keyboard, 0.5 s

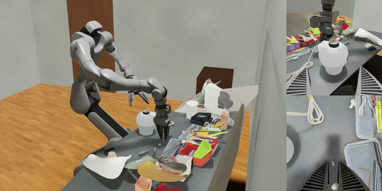R 132 869 1593, 10 98 16, 85 0 -53, 23. L -26 740 1854, 27 47 -84, -95 0 -31, 119. Camera 884, 0 34 94, 100 0 0

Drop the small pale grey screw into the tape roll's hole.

R> a1 f2 x7
